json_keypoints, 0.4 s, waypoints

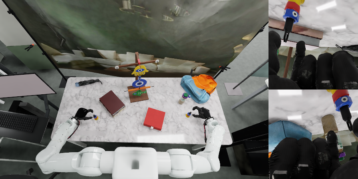R 419 -520 97, 14 69 -71, -98 20 0, 36, tips -30 -142 183, -22 -180 179, -14 -128 91, -2 -131 77, 6 -133 70. L 386 402 98, 0 -70 -71, 100 0 0, 36, tips -38 141 197, -20 176 195, -29 126 96, -17 127 82, -2 122 75. Camera -26 -5 1291, 49 2 -87, 1 -100 -1
{"right": {"points": [402.1, -603.0, 181.7, 446.4, -525.5, 96.8, 391.7, -514.2, 96.9], "thumb": [-30.1, -142.3, 183.0], "index": [-22.3, -180.2, 178.6], "middle": [-13.6, -127.5, 90.8], "ring": [-2.2, -131.1, 76.9], "little": [6.1, -132.6, 70.4]}, "left": {"points": [386.1, 486.5, 183.1, 413.8, 402.0, 97.8, 358.1, 402.0, 97.9], "thumb": [-38.2, 141.0, 196.7], "index": [-19.9, 175.7, 194.6], "middle": [-28.9, 126.1, 96.3], "ring": [-17.1, 126.8, 81.6], "little": [-2.2, 122.1, 74.7]}}

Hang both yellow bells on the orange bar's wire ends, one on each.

{"right": {"points": [402.1, -603.0, 181.6, 448.1, -525.7, 96.8, 389.9, -513.7, 97.0], "thumb": [-29.7, -142.6, 182.9], "index": [-22.0, -179.7, 178.4], "ring": [-2.1, -131.0, 77.0]}, "left": {"points": [386.5, 486.6, 183.4, 415.5, 402.2, 98.0, 357.0, 402.2, 98.2], "thumb": [-37.5, 141.7, 196.5], "index": [-19.3, 174.8, 194.2], "little": [-2.1, 122.1, 74.8]}}
